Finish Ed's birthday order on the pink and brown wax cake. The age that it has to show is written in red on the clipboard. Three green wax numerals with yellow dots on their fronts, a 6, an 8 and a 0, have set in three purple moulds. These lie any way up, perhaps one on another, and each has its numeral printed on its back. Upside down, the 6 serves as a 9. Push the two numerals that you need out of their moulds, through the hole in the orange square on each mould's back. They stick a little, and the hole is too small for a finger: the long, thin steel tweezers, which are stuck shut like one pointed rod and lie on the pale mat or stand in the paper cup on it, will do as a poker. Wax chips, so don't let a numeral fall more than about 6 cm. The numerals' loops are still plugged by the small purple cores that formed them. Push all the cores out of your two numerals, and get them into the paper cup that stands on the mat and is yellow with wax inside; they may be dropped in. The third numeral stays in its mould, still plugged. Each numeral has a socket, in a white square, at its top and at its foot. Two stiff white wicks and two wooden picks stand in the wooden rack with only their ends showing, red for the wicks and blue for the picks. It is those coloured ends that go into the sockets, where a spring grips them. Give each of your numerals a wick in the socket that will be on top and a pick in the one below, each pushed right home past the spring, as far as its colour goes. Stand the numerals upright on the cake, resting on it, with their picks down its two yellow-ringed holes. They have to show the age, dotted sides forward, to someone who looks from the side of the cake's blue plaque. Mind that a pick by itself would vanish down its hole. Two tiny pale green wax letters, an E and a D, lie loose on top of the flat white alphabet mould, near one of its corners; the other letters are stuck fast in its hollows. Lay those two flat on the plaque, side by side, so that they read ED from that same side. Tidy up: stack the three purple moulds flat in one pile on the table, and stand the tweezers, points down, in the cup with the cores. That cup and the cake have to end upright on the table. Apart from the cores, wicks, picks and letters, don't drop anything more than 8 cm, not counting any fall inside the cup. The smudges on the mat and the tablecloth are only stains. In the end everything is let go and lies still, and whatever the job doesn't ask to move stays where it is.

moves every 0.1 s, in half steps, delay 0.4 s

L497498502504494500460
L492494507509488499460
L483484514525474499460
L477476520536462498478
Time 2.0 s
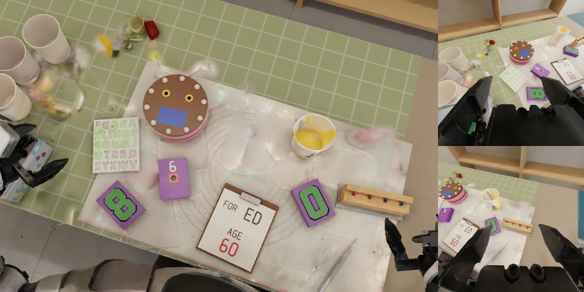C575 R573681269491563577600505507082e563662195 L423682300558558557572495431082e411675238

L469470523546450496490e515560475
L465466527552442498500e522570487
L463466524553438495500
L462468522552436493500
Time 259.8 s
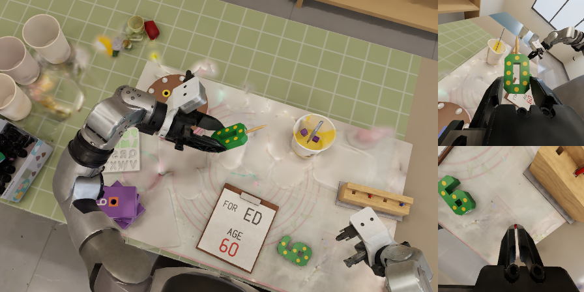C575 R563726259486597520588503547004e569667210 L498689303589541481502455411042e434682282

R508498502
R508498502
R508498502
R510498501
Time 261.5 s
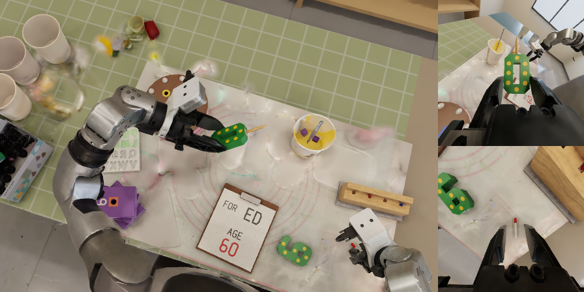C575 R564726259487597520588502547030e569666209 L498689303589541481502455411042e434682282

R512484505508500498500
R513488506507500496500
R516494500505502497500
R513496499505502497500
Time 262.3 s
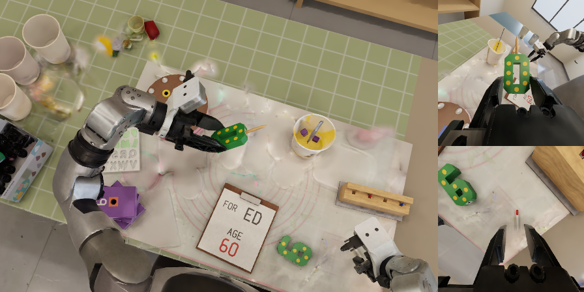C575 R565726254485597520589504546030e568664205 L498689303589541481502455411042e434682282

R509494504
R509494504
R509494504
R509494504
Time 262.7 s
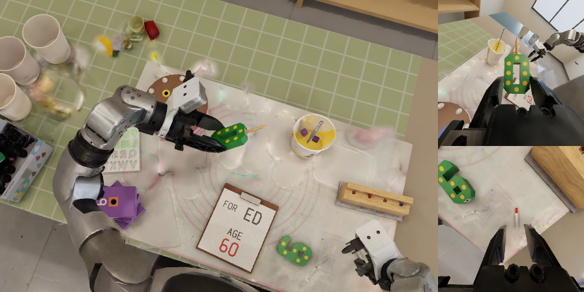C575 R565726254486597521588502547030e567665204 L498689303589541481502455411042e434682282

R509494504
R507496505
R507496505
R507496505
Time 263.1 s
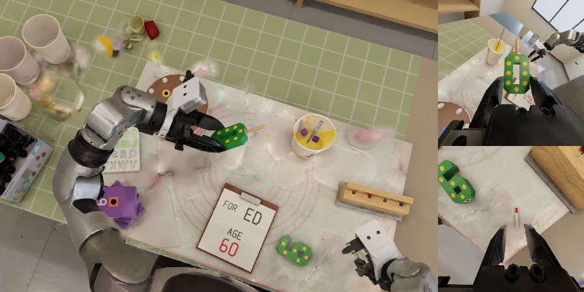C575 R565726254486597521588502547030e567664204 L498689303589541481502455411042e434682282

R508496502
R508496502
R508496502
R509496504
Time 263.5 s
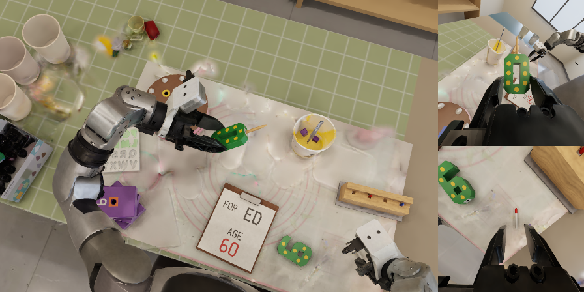C575 R565726254486597521588502547030e567664204 L498689303589541481502455411042e434682282

R509496504
R507494505
R509494504
R509494504
R510496506
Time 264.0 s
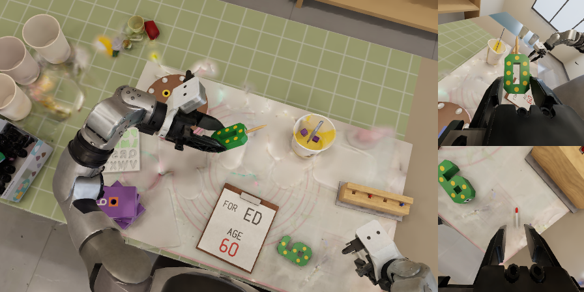C575 R565726254486597521588502547030e567665204 L498689303589541481502455411042e434682282

R509496504
R509496504
R509496504
R509496504
R509496504
R508496502
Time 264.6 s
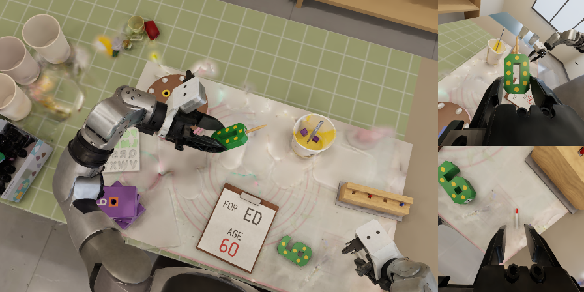C575 R565726254486597521588502547030e567665204 L498689303589541481502455411042e434682282

R508496502
R513492502
R518488499
R521484497502502496500
R522482501506502494500
R517490506506502494500
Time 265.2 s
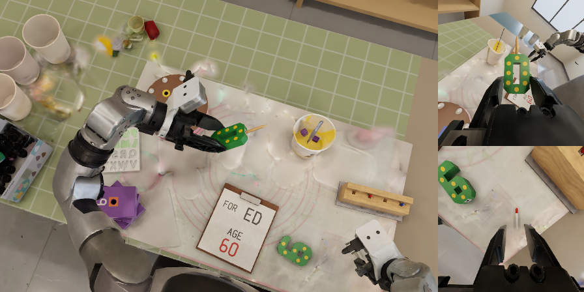C575 R565726254486597521588502547030e567664203 L498689303589541481502455411042e434682282

R513500511504502495500
R509504508
R508510502
R507512500
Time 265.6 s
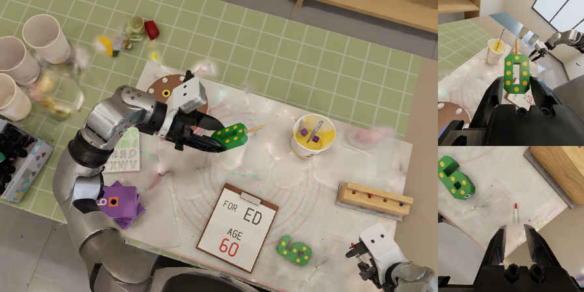C575 R567724252487597522588501547030e567664202 L498689303589541481502455411042e434682282

R508508502
R508510502
R507512505
R507508505
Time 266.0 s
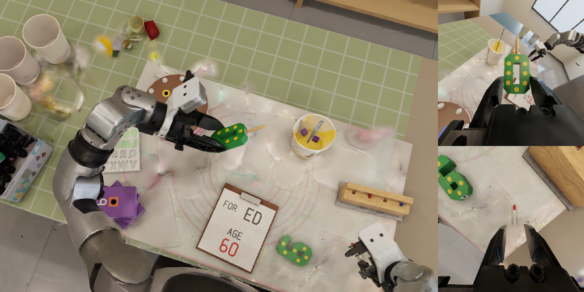C575 R567726253488597522588501547030e567665203 L498689303589541481502455411042e434682282

R507510500
R507512500
R508516502
R508512502
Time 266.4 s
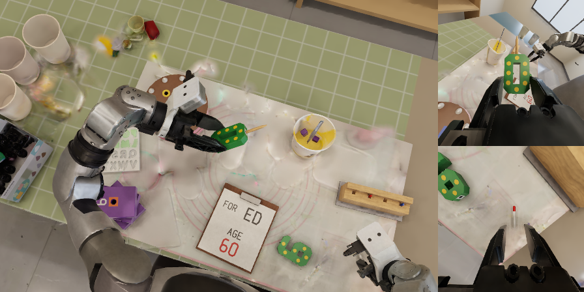C575 R567728254488597522588500548030e567666203 L498689303589541481502455411042e434682282

R510510501
R510506501
R511506503
R511504503
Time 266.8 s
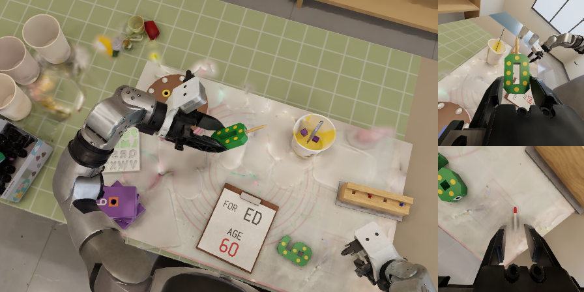C575 R566731254487597522588501547030e567667204 L498689303589541481502455411042e434682282

R511504503
R510504501
R500500500500500500500
hold
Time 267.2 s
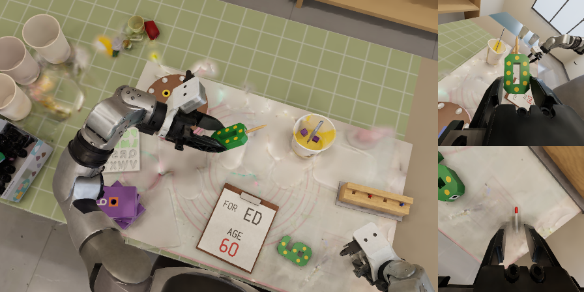C575 R566732254487597522588502547030e567668204 L498689303589541481502455411042e434682282

R502498499
hold
R507498500500504500500
R513496502501506497500
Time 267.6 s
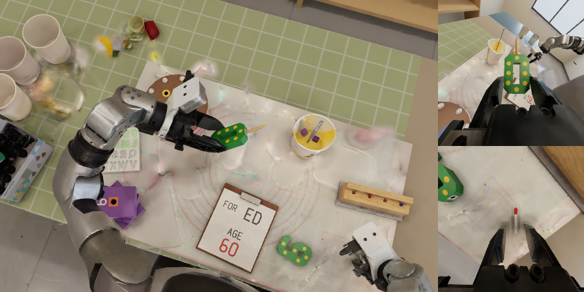C575 R566732254487597522588501548030e567668204 L498689303589541481502455411042e434682282

R513496502501506497500
R513496502501506497500
R510496501501506497500
R510496501
R507498500
R506498503
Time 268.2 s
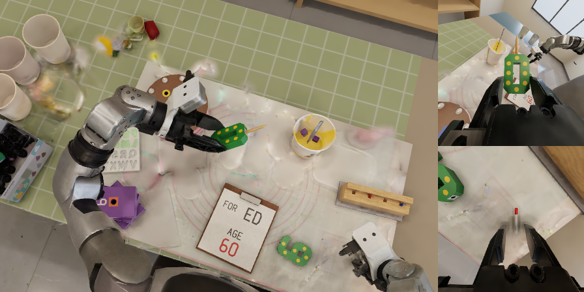C575 R566732254487597522588501548030e567668204 L498689303589541481502455411042e434682282

R505498501
R505498501
R505498501
R506496503
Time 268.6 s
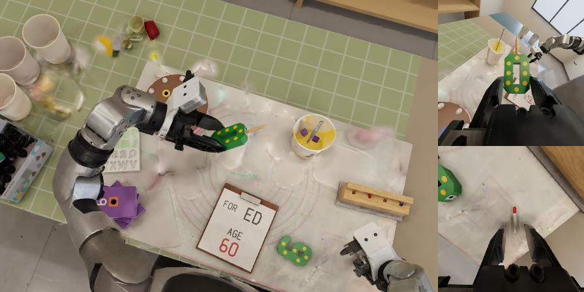C575 R567732254488597522589500546030e567668204 L498689303589541481502455411042e434682282

R506496503
R505496504
R505498504
R506498503
R505498501
R504498500
R504498500
R505498501
R505496504
R505496504
R504498502
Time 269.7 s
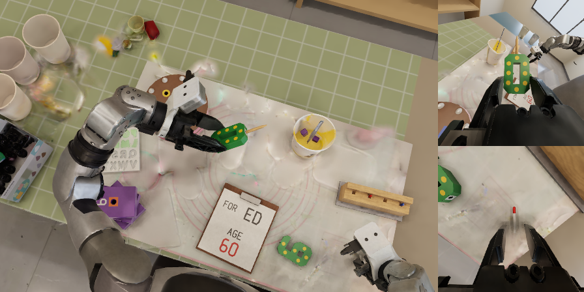C575 R567732254488597522589500546030e567668204 L498689303589541481502455411042e434682282

R505498501
R505498501
R505498501
R505498501
R504498502500502500470
R504498502500500500470
R503498501500500500483
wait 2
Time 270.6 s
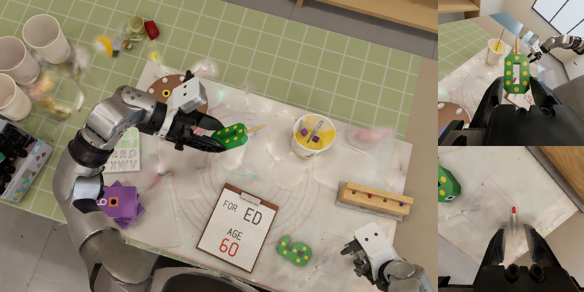C575 R567732254488597523589500546018e567668204 L498689303589541481502455411042e434682282

hold
R502492499 L499498494498498501490
R502484499 L496494486
R483466510508500509497 L496488470494494501490
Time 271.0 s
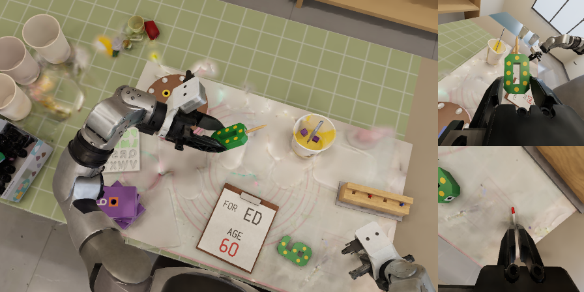C575 R567732254488597523589500546004e567668204 L498689303589541481502455411042e434682282

R465452523514500520497 L495482459493492500490
R424456553532500544497 L498482457494490497490
R392466577543502563497 L501486462496490498490e482506485
R367474586550502575497 L508492465497488495490e470502476
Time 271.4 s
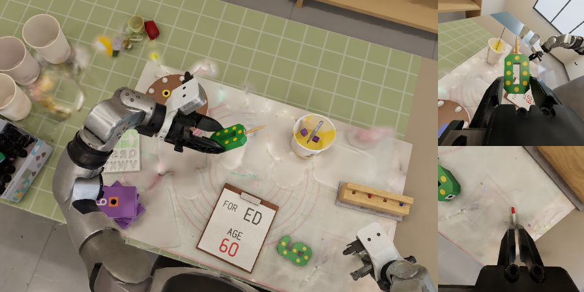C575 R566729254485596523589502545004e567669203 L497688301589542484506453412042e434684281

R363478582547500577497 L516496468497484490490
R362476578546498575497 L534498467497486483490
R362474578545496573497 L533498476502484483490
R367476570541496571497 L547508485507472473490
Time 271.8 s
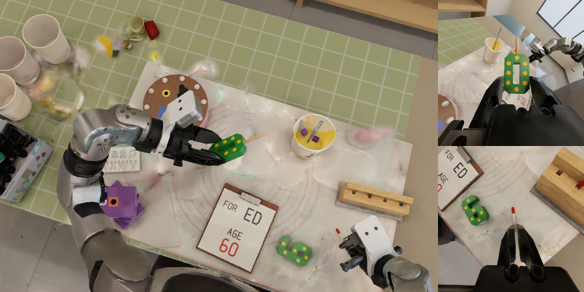C575 R548723267455576547585522547004e565678203 L497687296591542492514452413042e432687278

R371482561537494568497 L560520488511458463490
R394496541528494553497 L560522495516452456490
R410506524524492542497 L550520510523450459490e544606412
R441508509516492523497 L535524517525452463490e550588399
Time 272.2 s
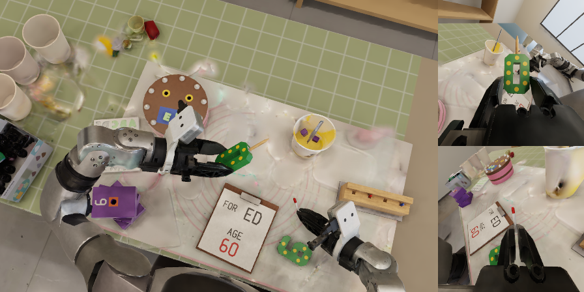C575 R528718279431538562572542555004e559693205 L501689293594534502520451415042e429692271

R458504503512494516497 L530528515525456463490
R475498501507494508497 L520528514525460463490
R481492499505494504497 L515530514525462463490
R485492497504494502497 L511524507523470468490
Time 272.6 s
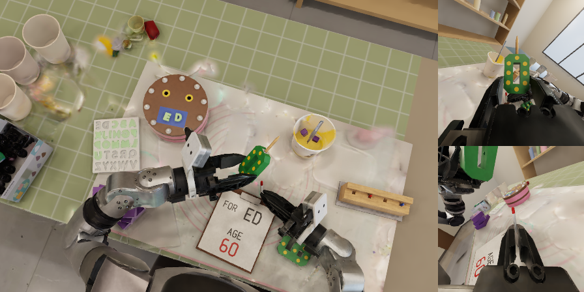C575 R514720285424508564559551563004e550705210 L511695294594505535533450420042e435709255

R485490497504496502497 L512518500519478473490
R486490499 L511508491513488483490
R486490499 L512504489509494488490
R486490499 L510498485506500494490
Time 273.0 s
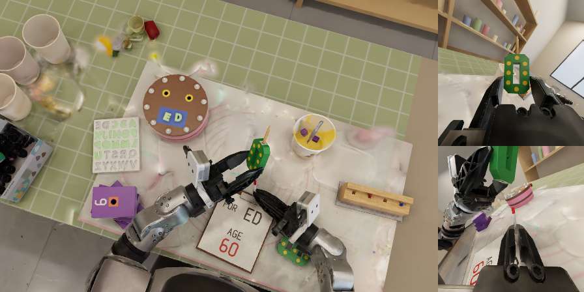C575 R513720285424506564558551564004e548707211 L512701298582483555541450424042e443715241

R485490497 L510496485
R485490497 L511494482501506497490
R485490497502496503497 L512494484500506496490
R485492497 L512494484498506497490
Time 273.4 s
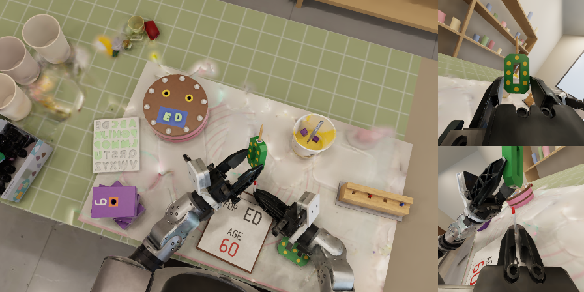C575 R513720285424506564558551564004e548707211 L512703299576474560544452424042e448717236

R486492499 L512494484
R486492499502496503497 L512494484
R485492497 L510492485
R485492497 L510492485
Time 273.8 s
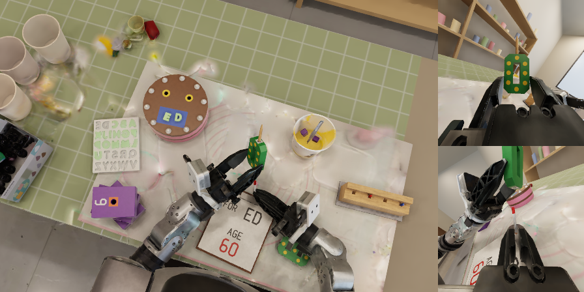C575 R513720285424506564558551564004e548707211 L512703299576474559544453423042e448717236

R485492497502496503497 L510492485
R485492497502496503497 L512492484
R485492497 L512492484
R490492499 L509494488
R493494500 L506494490
R496496500 L506494490
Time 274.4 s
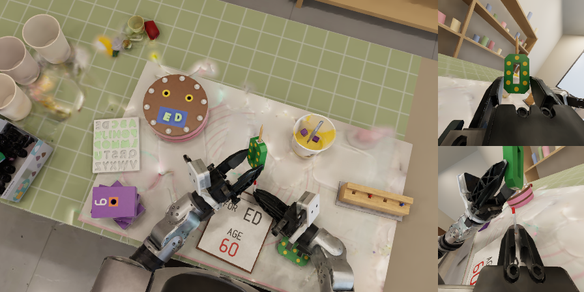C575 R512720285423506564557551564004e548707211 L512703299577474559543453423042e448717236

R498496501 L506494490
R498496501 L506496490
R498496501 L506496490
R498496501 L505496493
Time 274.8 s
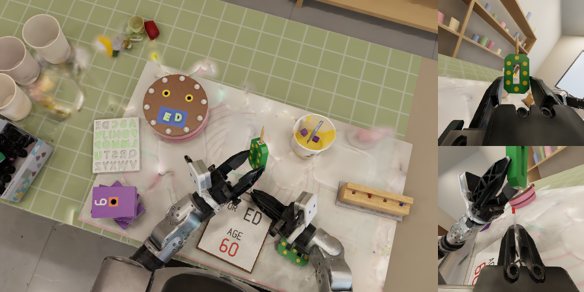C575 R511719285423505563557551565004e548707211 L512702298577474559543453423042e448717236

R498496501 L506496494
R498496501 L506498494
L506498494
L504498495
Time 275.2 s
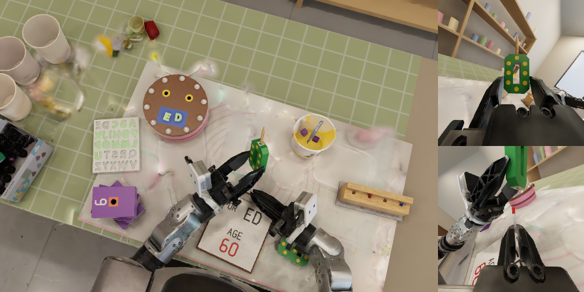C575 R511719285423505563556551565004e548707211 L512702298577474558542452423042e448716236

L504498495
L504498495
R500494504497500502497 L504496495
R501488506496502505497 L503498494
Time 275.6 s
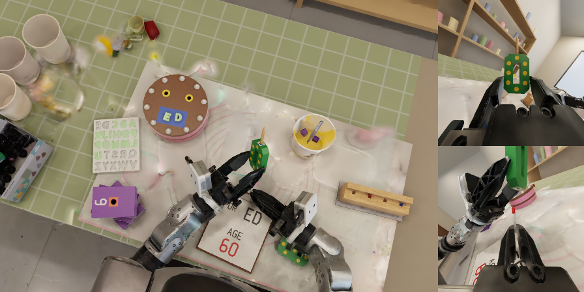C575 R511719285423505563556551565004e548707211 L513702298577474558542452423042e448716236

R502486508494502506497 L504498495
R506492506495502503497 L504498495
R506492506495502503497 L504498495
R506492506495504503497 L504496495
R507488508495504503497 L502498496
R507488508495502503497 L502498496
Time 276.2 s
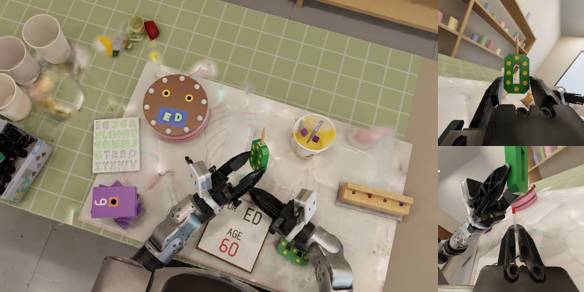C575 R511717286422504563554555564004e548707212 L513702298577474558542452423042e448716236

R506492506 L502498496
R506496503 L502498496
R506498503 L502498496
R506498503 L502498496
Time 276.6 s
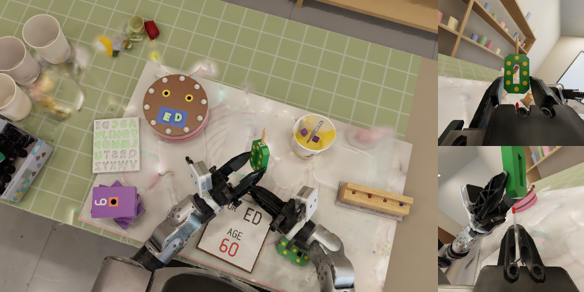C575 R511715287423504563553559561004e549707212 L513702298577474558542452423042e448716236

R506500503
R505500501
R505500501
R505500501
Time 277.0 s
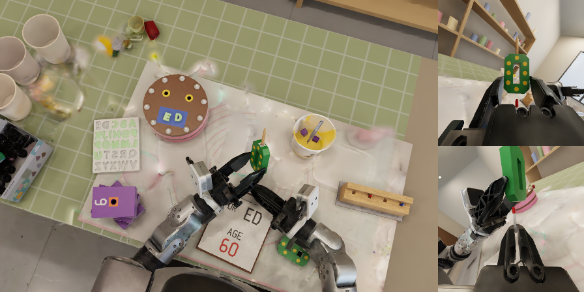C575 R511715287423504563553559561004e549707213 L513702297577474558542452423042e448717236

R505500501
R505500501
R505500501
hold
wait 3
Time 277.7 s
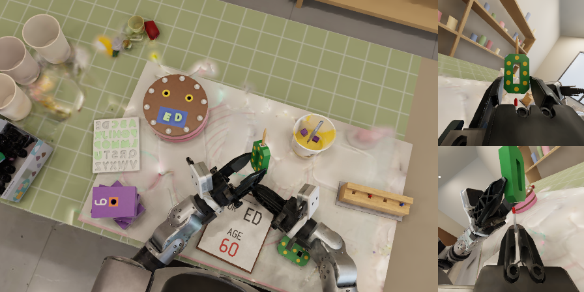C575 R511715288423504564553559561004e549707213 L513702297577474558541452423042e448717236

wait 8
R506502503502502503497
R510502506503504505497
R510500506505504504497
R504500502
hold
hold
